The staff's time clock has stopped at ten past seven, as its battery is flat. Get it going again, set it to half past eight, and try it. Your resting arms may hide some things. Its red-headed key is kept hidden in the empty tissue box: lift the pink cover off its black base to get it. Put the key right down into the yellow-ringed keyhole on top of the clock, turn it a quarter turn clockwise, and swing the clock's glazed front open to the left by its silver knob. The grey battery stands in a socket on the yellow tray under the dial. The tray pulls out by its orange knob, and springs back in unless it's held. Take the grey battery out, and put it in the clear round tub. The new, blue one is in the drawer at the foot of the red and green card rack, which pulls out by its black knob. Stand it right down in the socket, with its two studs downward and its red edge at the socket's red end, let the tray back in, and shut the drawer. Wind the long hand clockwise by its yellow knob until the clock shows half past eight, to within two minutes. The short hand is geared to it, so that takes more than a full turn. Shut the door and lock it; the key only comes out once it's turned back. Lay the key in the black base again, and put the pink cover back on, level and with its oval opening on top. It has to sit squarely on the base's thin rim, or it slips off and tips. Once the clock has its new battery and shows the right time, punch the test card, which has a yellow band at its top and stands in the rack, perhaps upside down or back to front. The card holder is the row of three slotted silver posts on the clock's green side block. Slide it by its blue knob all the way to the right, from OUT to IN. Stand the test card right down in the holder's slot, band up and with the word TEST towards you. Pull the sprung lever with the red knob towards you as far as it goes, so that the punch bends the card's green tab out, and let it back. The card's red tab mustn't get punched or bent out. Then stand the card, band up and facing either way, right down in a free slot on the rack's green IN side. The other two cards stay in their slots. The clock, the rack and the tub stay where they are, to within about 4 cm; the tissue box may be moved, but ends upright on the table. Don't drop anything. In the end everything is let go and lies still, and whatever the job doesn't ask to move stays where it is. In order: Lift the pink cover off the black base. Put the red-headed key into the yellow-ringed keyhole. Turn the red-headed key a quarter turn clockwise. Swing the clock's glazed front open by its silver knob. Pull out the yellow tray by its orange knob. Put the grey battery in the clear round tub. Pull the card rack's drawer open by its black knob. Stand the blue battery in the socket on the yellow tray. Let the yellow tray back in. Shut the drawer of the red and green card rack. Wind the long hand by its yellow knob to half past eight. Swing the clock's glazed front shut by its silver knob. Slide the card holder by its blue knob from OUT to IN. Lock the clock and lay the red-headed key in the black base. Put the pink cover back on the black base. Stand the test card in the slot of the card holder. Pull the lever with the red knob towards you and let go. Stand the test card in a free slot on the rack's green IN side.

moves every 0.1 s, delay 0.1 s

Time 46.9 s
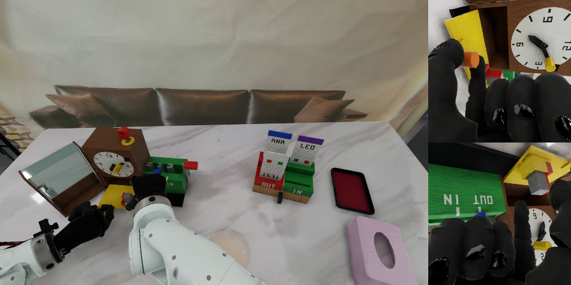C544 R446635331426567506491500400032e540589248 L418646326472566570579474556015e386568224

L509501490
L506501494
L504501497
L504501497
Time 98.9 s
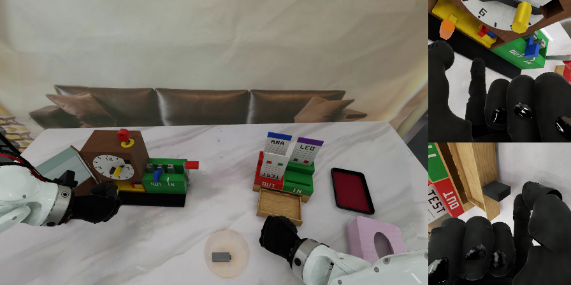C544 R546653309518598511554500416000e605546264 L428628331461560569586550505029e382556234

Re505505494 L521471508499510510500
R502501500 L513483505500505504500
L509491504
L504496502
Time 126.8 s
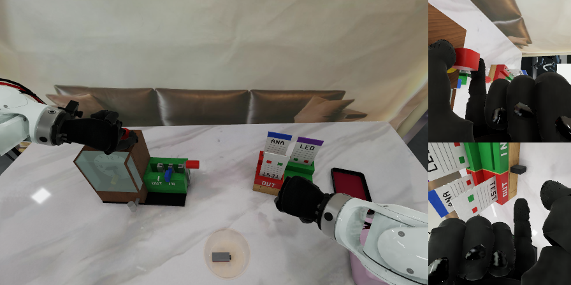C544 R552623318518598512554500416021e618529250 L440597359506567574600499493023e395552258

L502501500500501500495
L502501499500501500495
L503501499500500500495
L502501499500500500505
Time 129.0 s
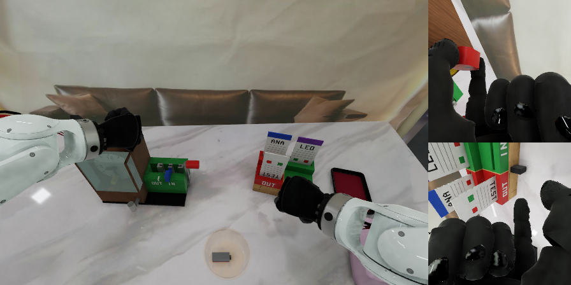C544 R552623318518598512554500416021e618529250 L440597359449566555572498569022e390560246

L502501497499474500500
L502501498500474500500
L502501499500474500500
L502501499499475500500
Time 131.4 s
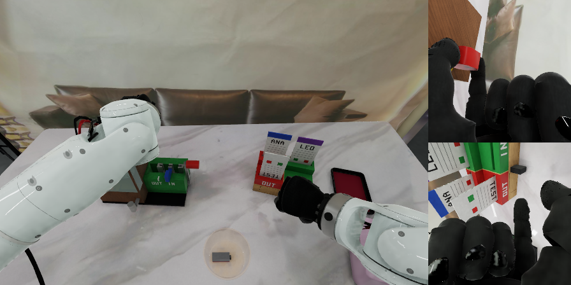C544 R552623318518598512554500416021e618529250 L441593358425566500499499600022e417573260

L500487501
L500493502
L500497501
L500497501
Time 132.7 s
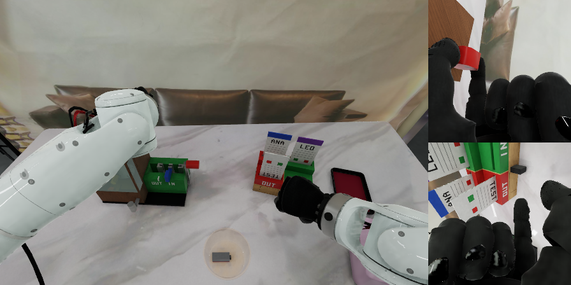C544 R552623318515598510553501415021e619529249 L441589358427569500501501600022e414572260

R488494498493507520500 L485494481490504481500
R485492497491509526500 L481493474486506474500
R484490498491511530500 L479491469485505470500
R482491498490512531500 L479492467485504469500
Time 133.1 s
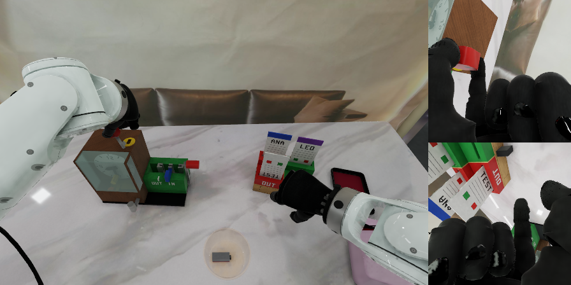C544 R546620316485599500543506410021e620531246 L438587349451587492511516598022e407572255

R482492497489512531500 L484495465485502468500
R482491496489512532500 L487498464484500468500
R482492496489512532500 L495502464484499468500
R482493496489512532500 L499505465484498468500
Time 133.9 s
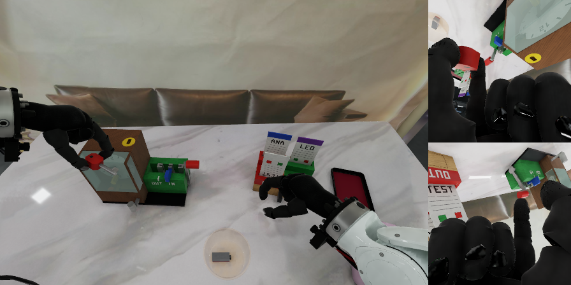C544 R529610314407537495503495400021e619543244 L442586321547575453539531587021e397576235

R478494494489511532500 L533518482484491467500
R478494494489511532500 L534518484484489467500
R477494493488511532500 L536518485483487467500
R477493493488511533500 L537519486483486468500
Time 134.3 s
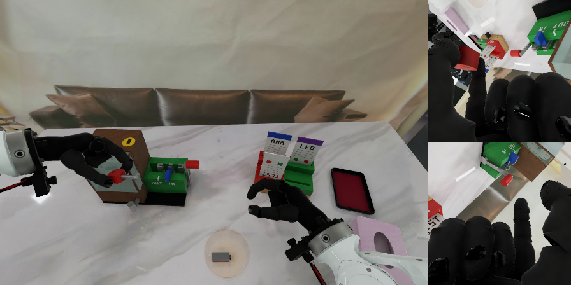C544 R521607313400497508493480402021e616551247 L454590316578539451540530587021e403586226

R476493493489511533500 L539518487484485468500
R476493494489511532500 L540517487484483469500
R476493494489511531500 L541517487483481470500
R476492494489510530500e476536496 L541516487483480470500
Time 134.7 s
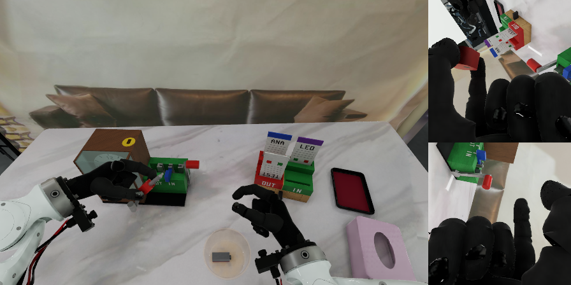C544 R512602311419451530491458409021e607564250 L471596313595486472531533589021e422596208

R476492494493506520500e480530493 L544516487485481473500
R478492494496504510500 L547516487486482475500
R487495497498502504500 L541513488491490485500
R494497498 L534511490496497494500
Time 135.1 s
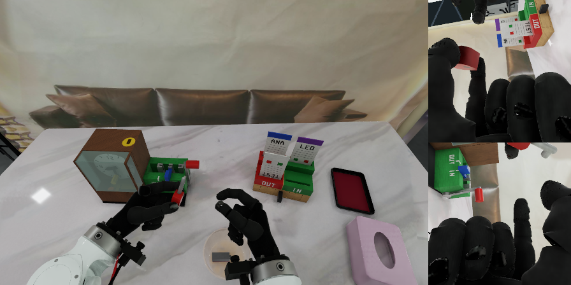C544 R504599309431438539495451413022e600573249 L487602309589454499521540589021e441599195

Re501504493 L516505496
Re501504493 L507503497
L501502499
hold
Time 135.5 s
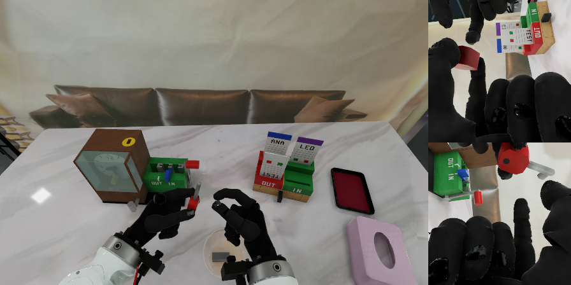C544 R504599309432439539495450413022e600574248 L491603308588453500521540589021e445599192

hold
hold
hold
hold
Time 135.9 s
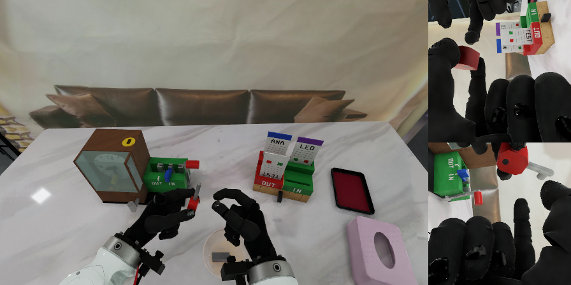C544 R504599309432438539495451413022e600574248 L491603308588453500521540589021e445599192

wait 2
R492497503500498500500
R486494505500497500500
R488493505
R490494505501499501500
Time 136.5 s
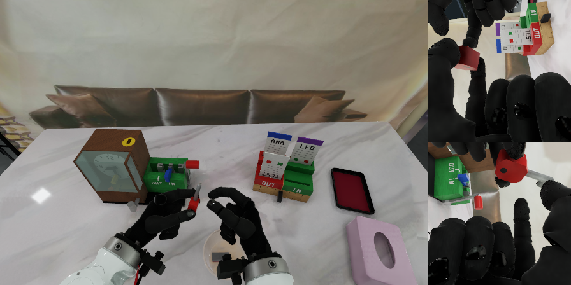C544 R501598309431439538497450413022e599575249 L491603308588453500521540589021e445599192

R490495505e494507497
R490495505e495508496
R494498503
R494498502
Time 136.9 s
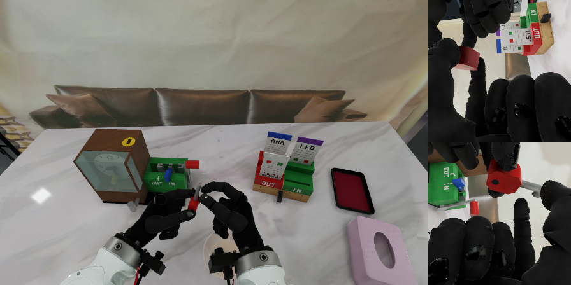C544 R497596311431438537498451413022e597577249 L491603308588453500521540589021e445599192

R493498502
R493498503
R493497503
R496497503e498505496
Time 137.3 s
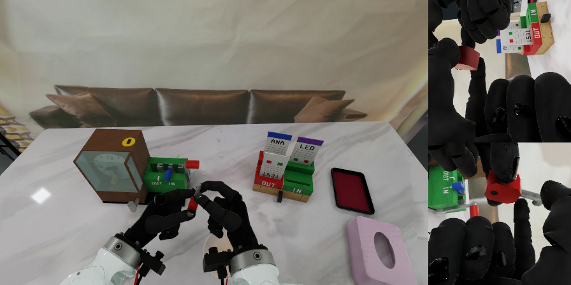C544 R494595311431438537498450413022e595578249 L491603308588453500521540589021e445599192

R499498502500499500477e500504495
R500501501500500500477
hold
hold
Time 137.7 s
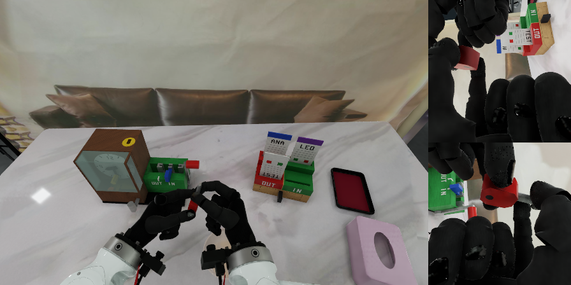C544 R494594312431438536499451413006e595579248 L491603308588453500521540589021e445599192

hold
hold
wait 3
L500499500500500500523
L500499500500500500523
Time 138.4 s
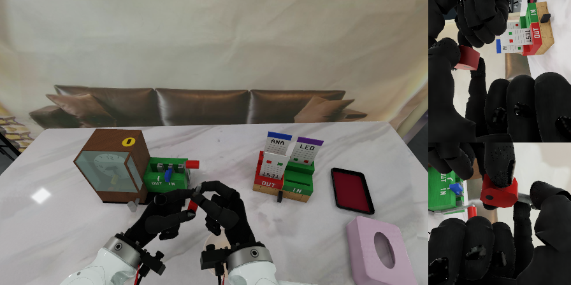C544 R494594312431438537498451413006e594579248 L491604308588453500521540589027e445599192

L500500500500500500512
hold
hold
hold
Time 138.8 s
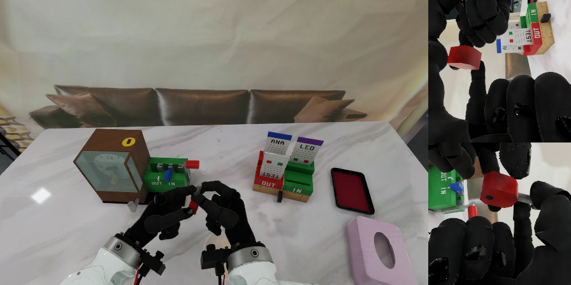C544 R494594312431438537498451413006e594579248 L491603308588453500521540589037e445599193

hold
L490498503
L481497506
L475497508
L475497508
L485499506
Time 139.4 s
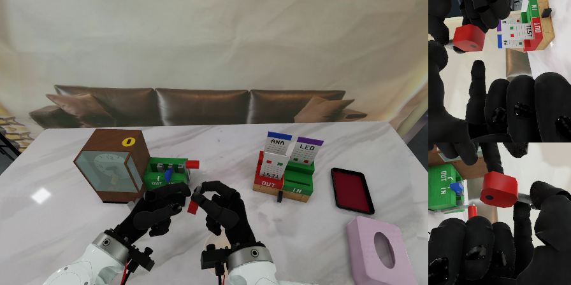C544 R494594312431438537498451413006e594579248 L485602310588452500522540589037e443599194

L494500503
hold
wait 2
R510504503500499495498 L489499500
R519508506500499490498 L479499500500499502500
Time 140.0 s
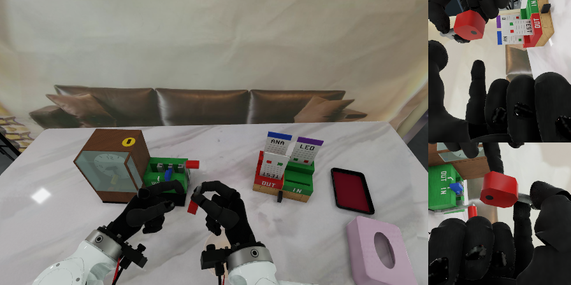C544 R494595312430439536498451413006e596578248 L481602311588452500521540589037e440599194

R538515513500501481498 L458498500500498504509
R550520516500501475498 L444497498500498505509
R561524521499502470498 L431497499501497507511
R564525522499502468498 L429497499501497507507
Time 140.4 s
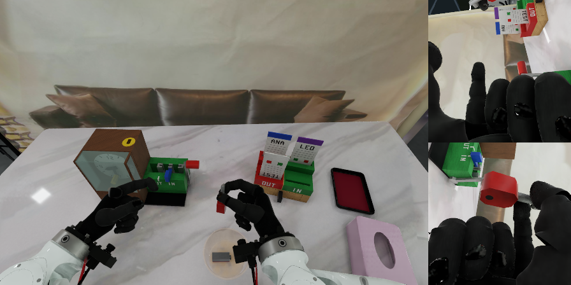C544 R509602317415462537484452414006e606569246 L464601310590456502518541590046e433598194

R566523523498503468498 L426498499500496507508
R566524523497505469498 L427498498500496507506
R565523523496506469498 L431498498500497507500
R566524523495507469498 L434498499500497506500
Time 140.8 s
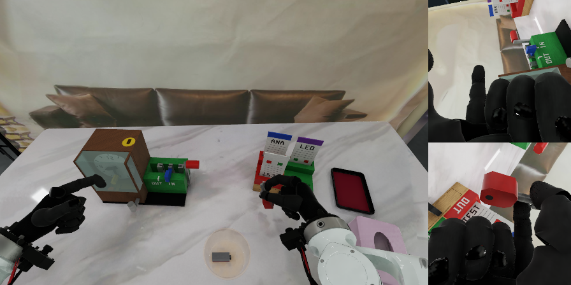C544 R535613325409505542460462417006e616557242 L436599309593464506511542590055e421595195

R566523525494509470498 L450497501500498504500
R565524525494510471498 L465497501e481492507
R564523526493511472498e498501505 L484498500
R564523526492513473498 L494500500
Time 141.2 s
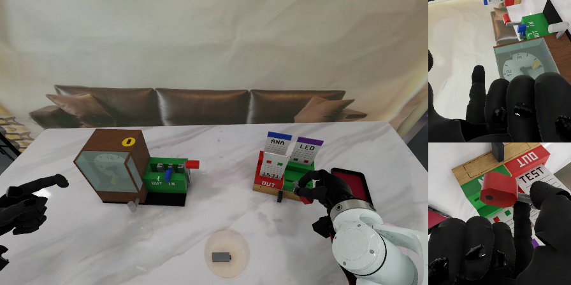C544 R561624335426546550436477427006e617553243 L418598309594467508507542590055e413592197

R563523526493515475498
R562524527492515475498
R562522529492517475498
R561522529493519476498
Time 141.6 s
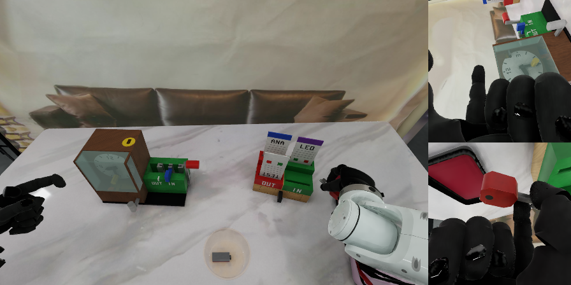C544 R587634344460574554417497444006e612556249 L417599309594468508507542590055e412592197

R557521528495515482498
R554519527496511488498
R545513521498506493498
R531507515500502497498
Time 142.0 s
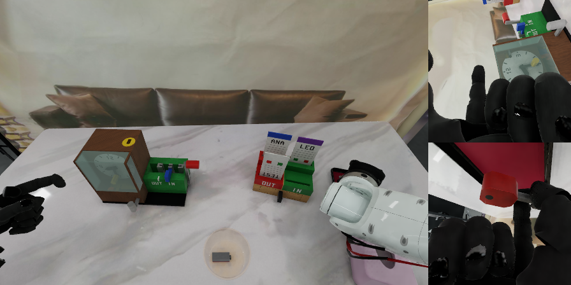C544 R611644356489584553409513460006e601562259 L417599309594468508507542590055e412592197

R515503508
R506499503
R500498502
R501498502
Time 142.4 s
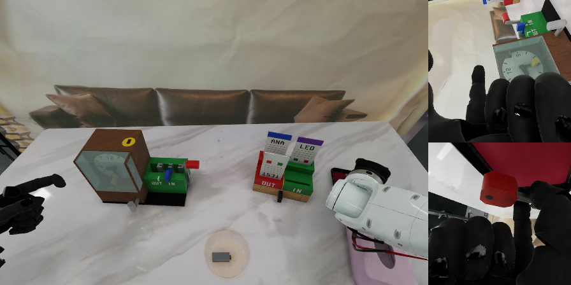C544 R614645357490584553409514461006e598563261 L417599309594468508507542590055e412592197

R501499501
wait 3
R501506501501500499498
R500513502501501498498
R499520499
R498521499
R501518498
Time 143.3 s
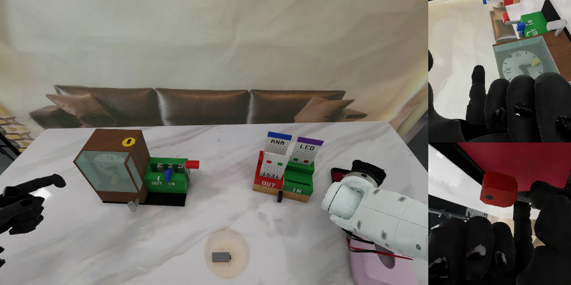C544 R614649359491584554409516462006e593566262 L417599309594468508507542590055e412592197

R500516498
R500510498500500499518
R500505497500500499518
R500502498500500500511
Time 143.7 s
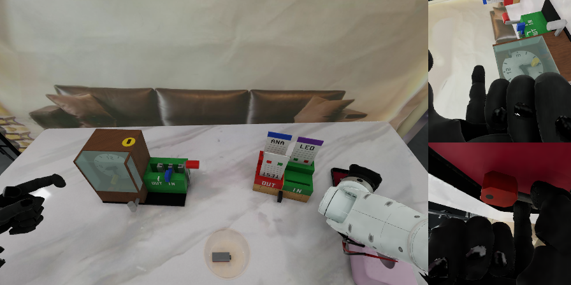C544 R614654359492584554409516462011e588570263 L417599309594468508507542590055e412592197

R500502498
R500502498
R500502498
hold
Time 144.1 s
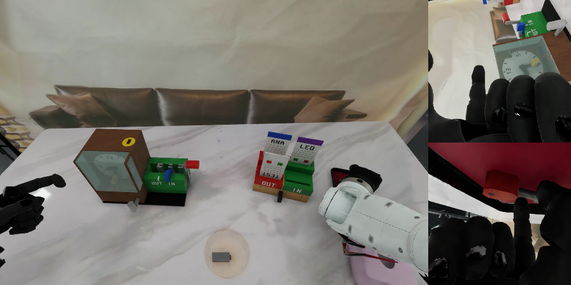C544 R614654358492584554409516462017e589570262 L417599309594468508507542590055e412592197

hold
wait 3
R500491500
R500481500
R499466495499497499505
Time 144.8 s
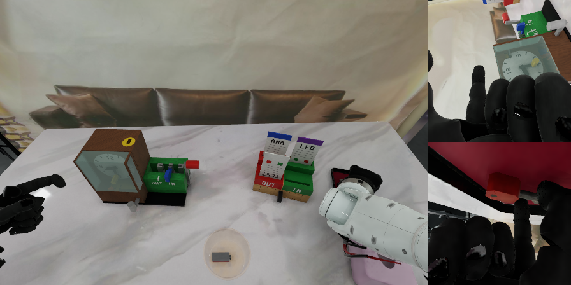C544 R614653357492584554409516462017e592568261 L417599309594468508507542590055e412592197

R496457488498494499505
R494460467494488498512
R490467450491484497510
R491479437489483497515
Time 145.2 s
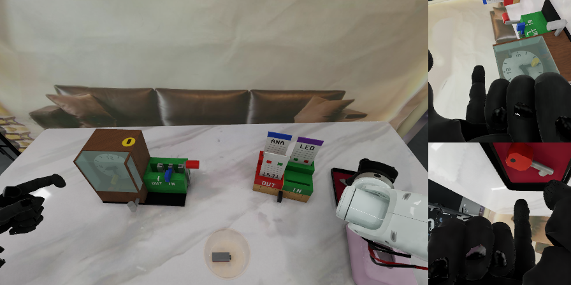C544 R612637345488589545417516447029e611553252 L417599309594468508507542590055e412592197

R491484435489482497511
R494491432489482496515
R494494432489483496511
R494499431489483497509
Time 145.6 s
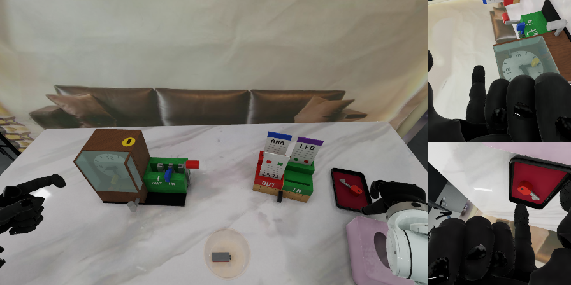C544 R609633322484594529432511427045e623540236 L417599309594468508507542590055e412592197

R495501432489483497505
R497504436490487497500
R498505441492489498500
R498505457495494499500
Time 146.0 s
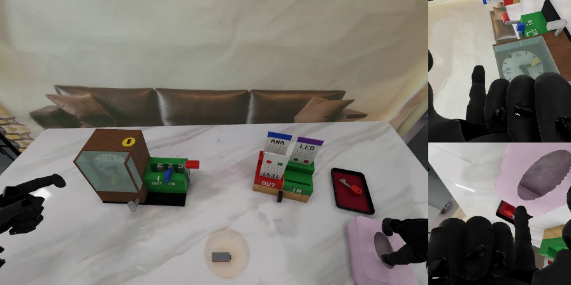C544 R606634294485598511455503411050e628533216 L417599309594468508507542590055e412592197

R501506468
R499503485
R500501494
hold
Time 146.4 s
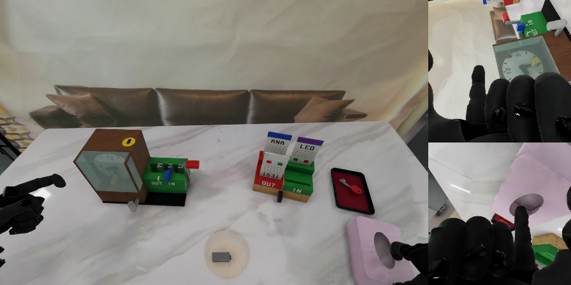C544 R606635285485598508455500411050e628531210 L417599309594468508507542590055e412592197

hold
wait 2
R500508500
R499515500
R499517500
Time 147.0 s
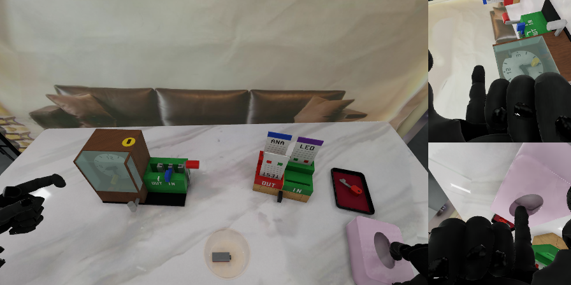C544 R606637285484598509454501411050e628531211 L417599309594468508507542590055e412592197

R500514500
R501512500
R501510499
R500509499
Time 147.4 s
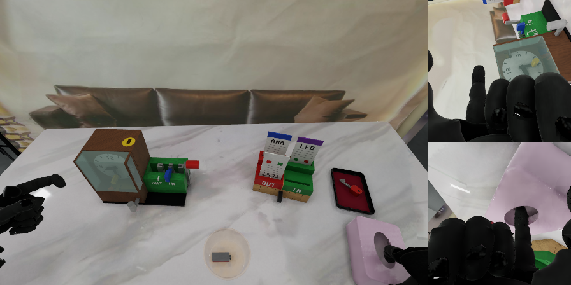C544 R606642286484598509455501411050e628534218 L417599309594468508507542590055e412592197

R500507500
R498504501500500500483
R496501503500500500483
R496500503500499500493
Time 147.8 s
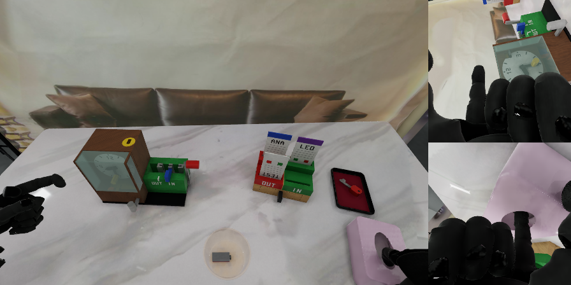C544 R606644286485598508454500411042e628535220 L417599309594468508507542590055e412592197

R497499502500499500490
R498499501500500500490
R499500501500500500490
hold
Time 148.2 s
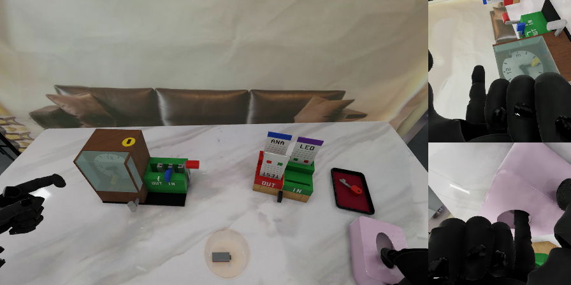C544 R605644286485598508455500411039e628535220 L417599309594468508507542590055e412592197

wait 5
R500491500
R500482500
R500477500
R500476501
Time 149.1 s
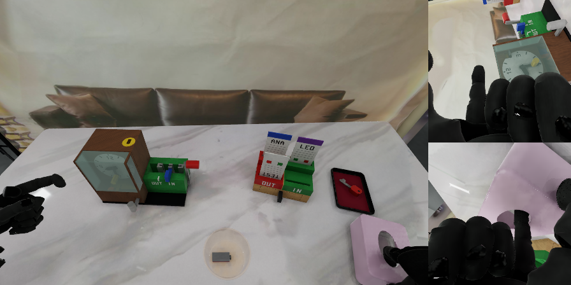C544 R605640286485599507456500410038e628533216 L417599309594468508507542590055e412592197

R500485501
R500494501
hold
hold
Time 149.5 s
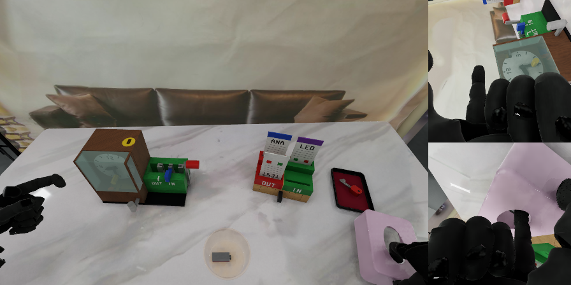C544 R605635286485599508455501411038e628531211 L417599309594468508507542590055e412592197

R501499511
R503499521
R507498543501498500490
R511498558501497500490
R514495571502496500490
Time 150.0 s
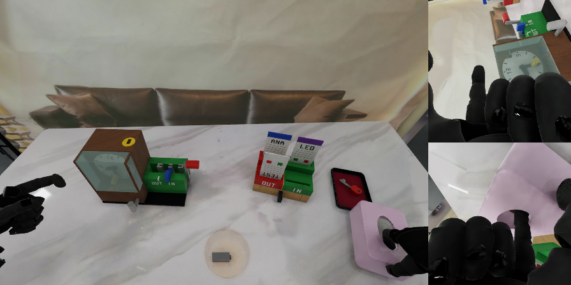C544 R607635300483598507457499410038e628533219 L417599309594468508507542590055e412592197

R514495574501497500490
R514495572501497499490
R513495569502497499490
R511500551
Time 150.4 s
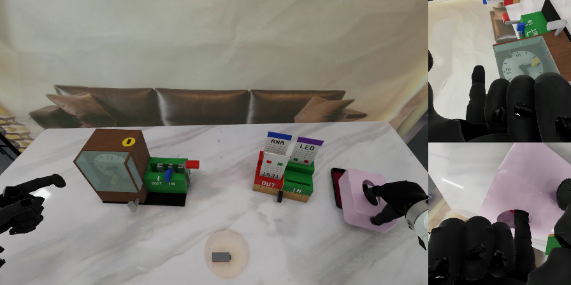C544 R611634324482598506460499408038e625535233 L417598309594468508507542590055e412592197

R508503535
R503511516
R502515506
R501512499
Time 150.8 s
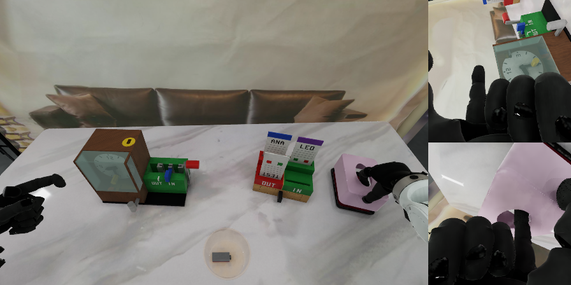C544 R613636337482598508461500408038e621538243 L417598309594468508507542590055e412592197

R501505499
hold
hold
R500502501
R500503502
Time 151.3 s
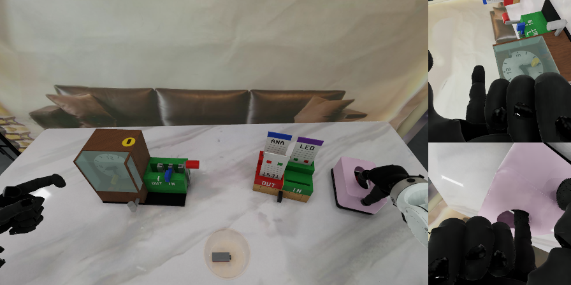C544 R614638337483598507461500408038e621539244 L417598309594468508507542590055e412592197

R500504501
R500504500
R500503500
hold
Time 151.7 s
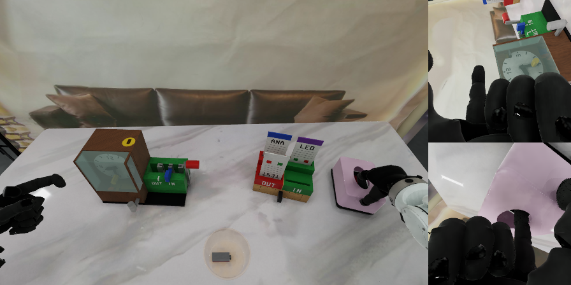C544 R613639337483598507461500408038e620539245 L417598309594468508507542590055e412592197

R500500500500499499514
R500500500500499500509
hold
hold
